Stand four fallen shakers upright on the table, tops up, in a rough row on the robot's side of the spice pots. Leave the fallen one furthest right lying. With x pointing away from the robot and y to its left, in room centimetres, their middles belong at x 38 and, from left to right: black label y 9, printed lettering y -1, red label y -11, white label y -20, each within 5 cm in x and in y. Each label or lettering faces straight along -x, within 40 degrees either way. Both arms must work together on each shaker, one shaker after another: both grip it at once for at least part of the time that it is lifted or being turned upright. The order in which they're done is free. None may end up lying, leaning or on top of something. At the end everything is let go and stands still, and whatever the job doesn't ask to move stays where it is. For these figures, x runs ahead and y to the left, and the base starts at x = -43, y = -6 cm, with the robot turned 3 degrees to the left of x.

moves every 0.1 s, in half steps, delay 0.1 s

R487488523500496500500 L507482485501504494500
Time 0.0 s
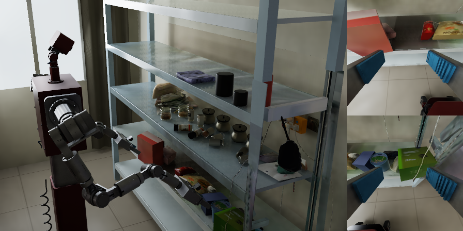C519 R539730622569567529539499408074e431691568 L446744789567567532542502409074e332694742 E500537

R475476544501494498500 L513468471501510489500
R462464573503490497495 L521452455504516482500
R454456589504486500495e517494501 L528438445507518475500
R452452595504486500494e529490498 L531436442508520473495
R453454593502484496495 L533438443506522472495
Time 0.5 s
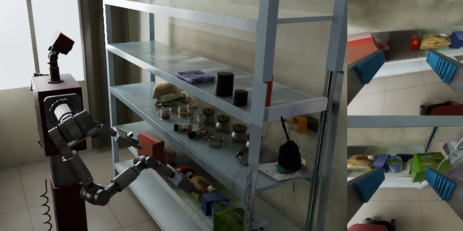C519 R528720641566565538548503412068e432690572 L453728777583550524528500404072e328693743 E500537

R452454590501482498495 L538438442504526473495
R450450594501480498500 L541438444501528474500
R450448594501480498495e536484521 L543434445500530476500
R447448590501478498500e544480518 L542432447498532479500
R448446588500478496495 L537430449496530485494
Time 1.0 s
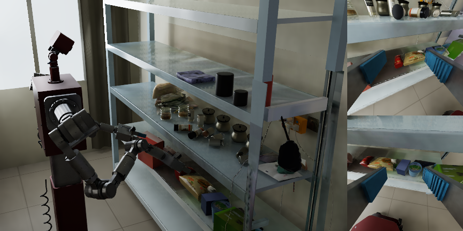C519 R514707667558563552564504423061e437687581 L464710762596528500500498400068e327690755 E500537

R446448589501480494500 L533424447496530489494
R443450590501482494495 L523420445499526493495
R444450589503484495495e531474538 L517418444500524496500
R444450589503486493494e531472538 L511416443501522498500
R445452585502488490500 L507412442503518499500
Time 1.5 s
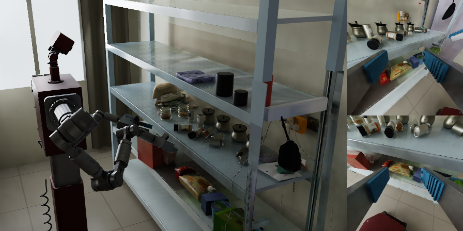C519 R498692692552558563576503435052e442682592 L470687746595522476476498403062e334681775 E500537

R453458573503490493500 L506426448503514499495
R463466560503492495500 L508442459503512499500
R473476545502494496500e524474524 L507458470502510496500e529474529
R482484529e533476511 L507474481502506496500
R494494513 L504488491
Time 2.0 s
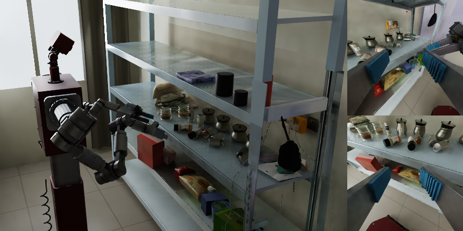C519 R487684708550554568580502440051e444677601 L471672736592521467466501406058e343675784 E500537

hold
R503500497
R503500497
R503502497
hold
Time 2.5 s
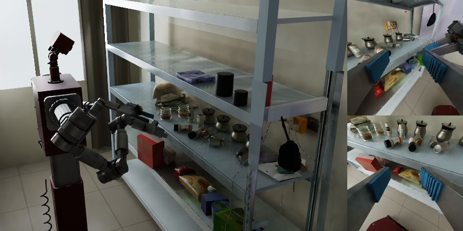C519 R487683709550554568580501440050e447676602 L472672736592521467466501406058e344674785 E500537

hold
B505501500
B509501500
B514502500
B517503500
B518503500
B518503500
B518503500
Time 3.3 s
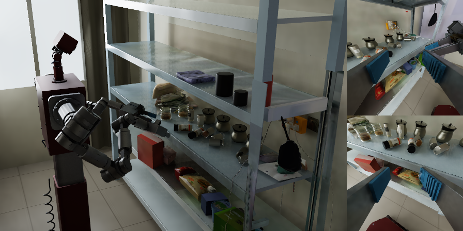C519 R492683711550554568580501440050e451675605 L476672739592521467466501406058e348674787 E500537

B518503500
B518504500
B518504500
B518504500
B518503500
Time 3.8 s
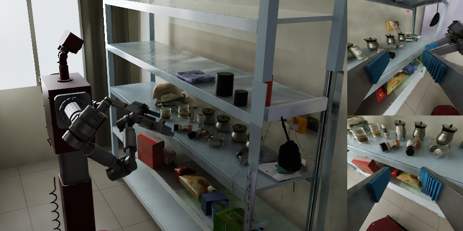C519 R497683715550554568580501440050e456675608 L481672742592521467466501406058e353674791 E500537

B518503500
B518503500
B518503500
B518503500
B517503500
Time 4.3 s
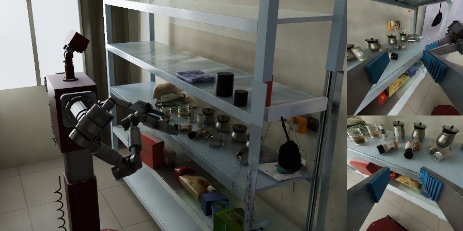C519 R502683718550554568580501440050e461675611 L487672745592521467466501406058e358674794 E500537

B517504500
B517504500
B518504500
B518503500
B518503500
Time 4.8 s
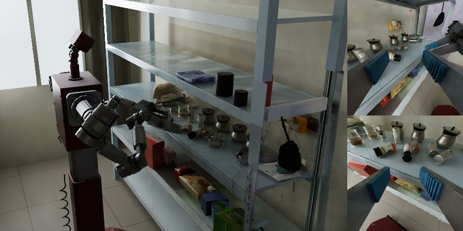C519 R507683722550554568580501440050e466675615 L492672749592521467466501406058e363674798 E500537

B518503500
B518503500
B518503500
B518503500
B518504500
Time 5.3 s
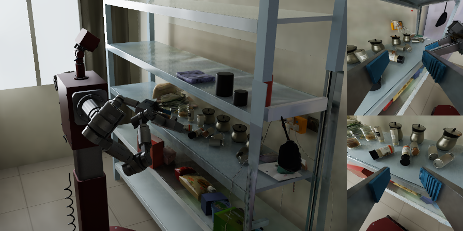C519 R513683725550554568580501440050e471675618 L497672752592521467466501406058e369674801 E500537

B518504500
B518504500
B518503500
B517503500
B517503500
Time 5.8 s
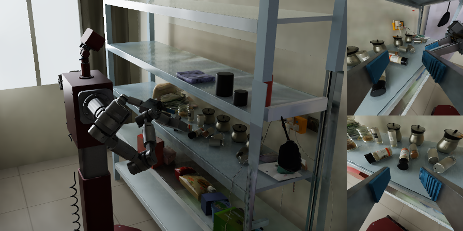C519 R518683728550554568580501440050e476675622 L502672756592521467466501406058e374674804 E500537

B517503500
B518503500
B518503500
B518504500
B518504500
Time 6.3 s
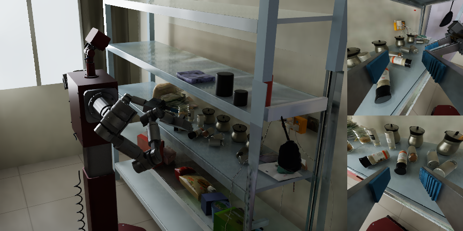C519 R523683732550554568580501440050e482675625 L507672759592521467466501406058e379674808 E500537

B518504500
B518503500
B518503500
B518503500
B518503500
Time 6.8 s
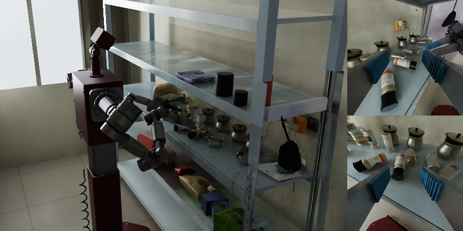C519 R528683735550554568580501440050e487675629 L512672763592521467466501406058e384674811 E500537

B518503500
B518503500
B517504500
B517504500
B517504500
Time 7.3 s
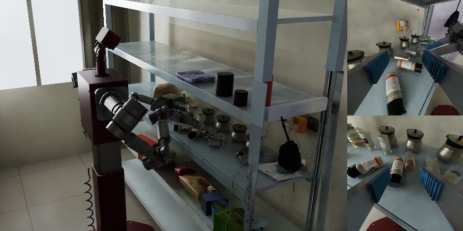C519 R533683739550554568580501440050e492675632 L517672766592521467466501406058e389674815 E500537

B518503500
B518503500
B518503500
B518503500
B518503500
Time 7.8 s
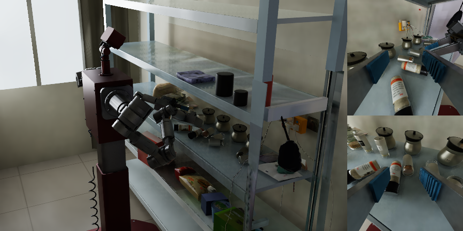C519 R538683742550554568580501440050e497675635 L523672769592521467466501406058e394674818 E500537

B518503500
B518503500
B518504500
B518504500
B518504500
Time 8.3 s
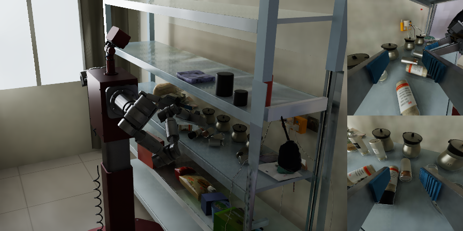C519 R543683745550554568580501440050e502675639 L528672773592521467466501406058e399674821 E500537

B513503500
B508502500
hold
hold
hold
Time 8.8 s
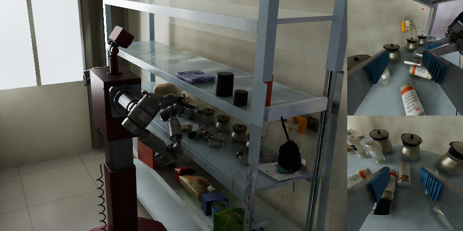C519 R546683747550554568580501440050e505675641 L530672775592521467466501406058e402674823 E500537

hold
R506514505
R510528511497500501500
R512540517
R514548517495502502500e517488501
R514548517494500504500e524482505
R512544517494498504500
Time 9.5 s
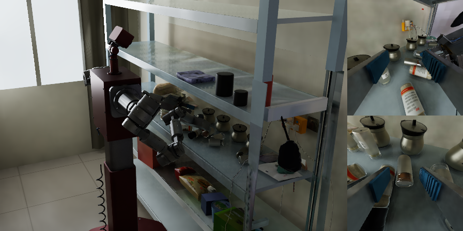C519 R549694751549558566580500440050e506674642 L530672775592521467466501406058e402674823 E500537

R512536512496500505500
R507526508
R504518506497500501500e516486503
R502512505e521482503
R504506502497500501480
